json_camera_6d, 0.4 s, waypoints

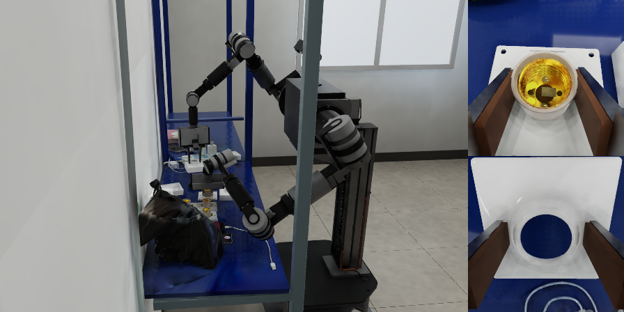R -188 20 2086, 0 94 35, -96 10 -27, 45. L -118 156 1953, -6 39 92, 100 -3 8, 33. Camera 847, 0 -94 -34
{"right": {"position": [-0.188, 0.020, 2.086], "rotation": [0.291, 0.331, -0.898, -0.957, 0.102, -0.272], "gripper": 0.045}, "left": {"position": [-0.118, 0.156, 1.953], "rotation": [-0.064, -0.919, 0.388, 0.996, -0.035, 0.082], "gripper": 0.033}}

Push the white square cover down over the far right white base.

{"right": {"position": [-0.123, 0.079, 1.970], "rotation": [0.038, 0.344, -0.938, -0.999, 0.016, -0.035], "gripper": 0.000}, "left": {"position": [-0.118, 0.156, 1.953], "rotation": [-0.065, -0.920, 0.387, 0.996, -0.036, 0.081], "gripper": 0.000}}
